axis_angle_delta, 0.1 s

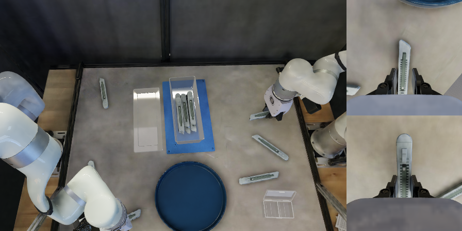R 120 -324 47, 0 0 -100, -98 -19 0, 22. L -254 231 42, -1 0 -100, -89 -45 1, 27. Camera -323 60 978, 43 -1 -90, -3 -100 -1

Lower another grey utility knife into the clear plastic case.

right position: 0.0 0.0 0.0; gripper: 0.0
left position: -0.6 1.6 -0.3; rotation: 0.15 -0.19 -0.97 2.8; gripper: 2.6
